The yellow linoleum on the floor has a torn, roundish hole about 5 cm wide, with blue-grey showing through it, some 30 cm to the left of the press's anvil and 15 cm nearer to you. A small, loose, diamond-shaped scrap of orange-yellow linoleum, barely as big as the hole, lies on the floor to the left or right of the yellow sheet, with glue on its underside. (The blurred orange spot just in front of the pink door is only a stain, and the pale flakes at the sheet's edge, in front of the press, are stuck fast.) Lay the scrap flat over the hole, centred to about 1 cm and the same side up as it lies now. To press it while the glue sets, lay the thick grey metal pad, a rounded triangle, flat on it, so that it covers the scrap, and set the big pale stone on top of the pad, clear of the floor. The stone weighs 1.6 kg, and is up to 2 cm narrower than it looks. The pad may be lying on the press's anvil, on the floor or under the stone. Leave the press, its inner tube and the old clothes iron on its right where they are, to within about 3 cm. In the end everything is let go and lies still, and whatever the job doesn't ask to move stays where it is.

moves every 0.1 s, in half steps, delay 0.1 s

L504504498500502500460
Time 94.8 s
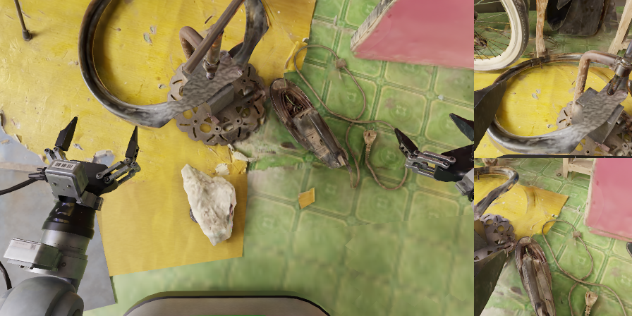C584 R578637282478559578596499527101e611590135 L445636282514530594599497487102e421610120

L510508497498504502460
L518520493496506502464
L529526490496510502483e459492507
L539538486494514504494e453490513
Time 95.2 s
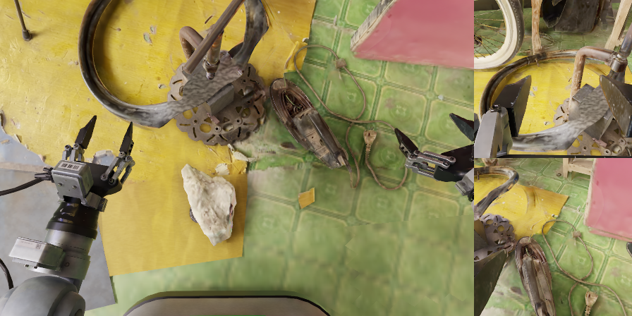C584 R578637282478559578596499527101e611590135 L448638282517532593599497483059e419609121

L545546483492516505500
L551548483490516505500
L551550483490518505500
L551548483492518505500
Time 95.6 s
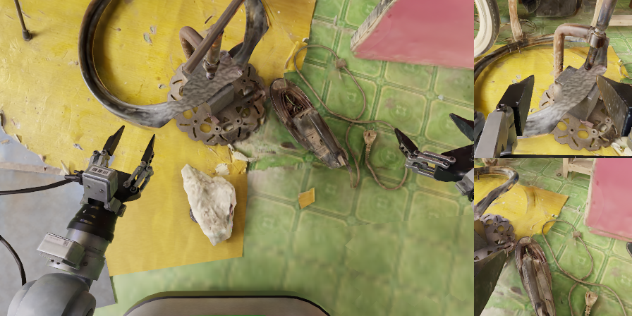C584 R578637282478559578596499527101e611590135 L457647278526538589596499473056e413609123

L549550481492518507500
L553550481492518505500
L551550483492518505500
L551552481490518505500
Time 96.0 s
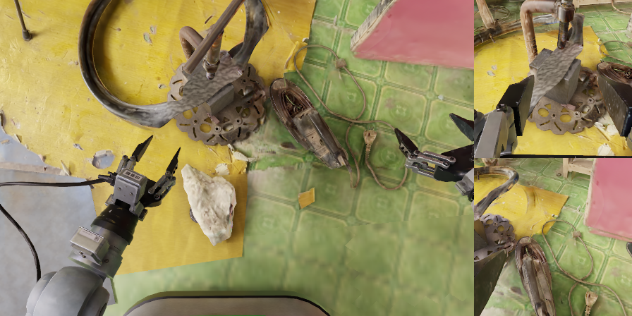C584 R578637282478559578596499527101e611590135 L468657274535545582592501460056e409610127

L549550483490518505500
L551548483492518505500
L549548483492518505500
L551550481492518505500
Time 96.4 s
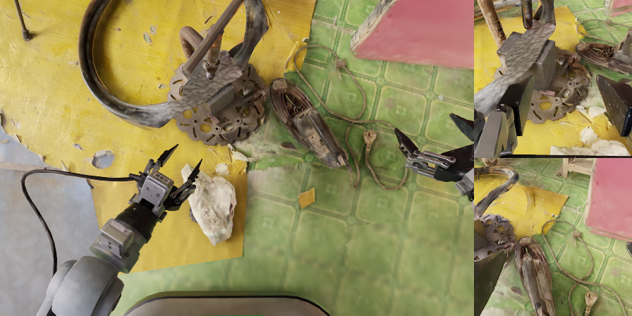C584 R578637282478559578596499527101e611590135 L478667270543552574586502449056e407613133

L549550483492516507500
L551550481492516505500
L553546481492518505500
L553546481492516507500
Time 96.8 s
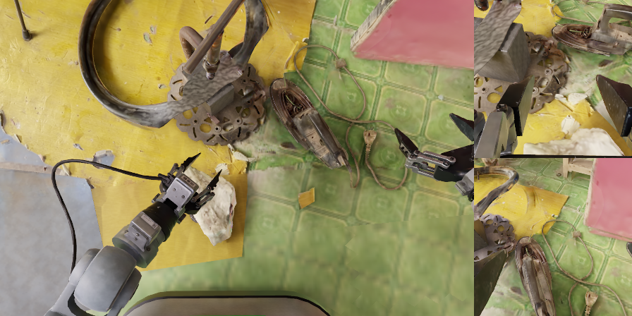C584 R578637282478559578596499527101e611590135 L489678266549558565579502438056e407616139

L557540484494514506500
L561538482494514506500
L559538482494514508500
L561536484494512508500
